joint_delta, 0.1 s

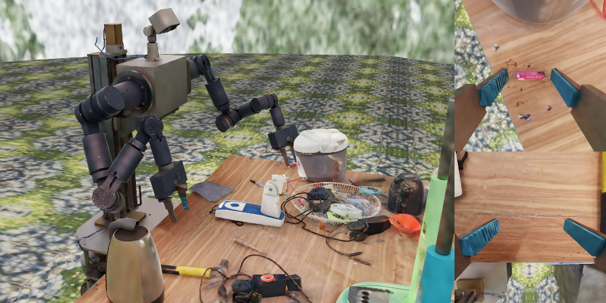R joints 121 -66 60 132 35 -128 -131, 307 -436 99, 28 -2 -96, 1 -100 2, 92. L joints -111 -78 122 -105 -16 91 -12, 520 338 29, 39 -16 -91, -41 -91 -1, 61. Camera 950 -1740 846, -32 88 -34, 94 34 0

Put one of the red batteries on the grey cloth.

L501500502502502498502498
